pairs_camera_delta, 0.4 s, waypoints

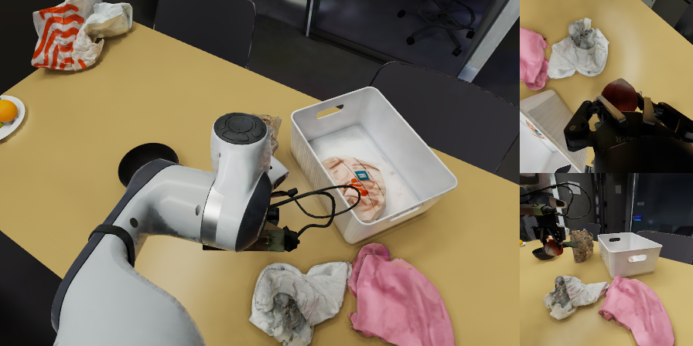R -37 129 705, -4 56 83, -100 -5 -1, 70. Camera 849, 0 -53 -85

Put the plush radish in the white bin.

position x=+154 y=-87 z=-17 rotation rx=-5.5 ry=+12.7 rz=+24.7 grip=-40
